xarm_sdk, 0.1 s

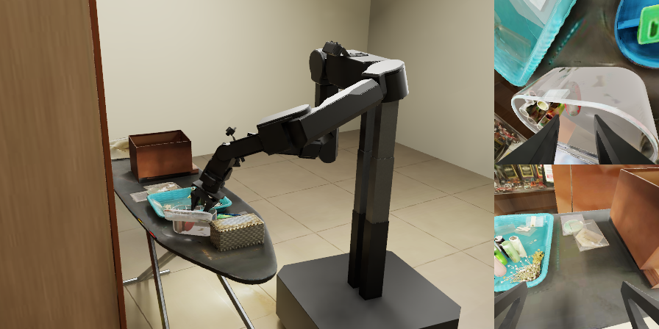R 449 -239 107, 93 -2 -36, -3 -100 -2, 99. L 630 118 71, 41 -15 -90, -65 64 -40, 36. Camera 1033 1686 823, -32 -88 -34, -94 34 0
right.set_servo_cartesian([448.6, -238.8, 107.0, -176.9, -69.0, -4.5])
right.set_gripper_position(842)
left.set_servo_cartesian([630.3, 118.5, 70.9, -156.0, 9.3, -130.4])
left.set_gripper_position(309)

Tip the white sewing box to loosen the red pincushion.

left.set_servo_cartesian([630.2, 119.5, 67.4, -156.0, 9.4, -129.9])
left.set_gripper_position(314)
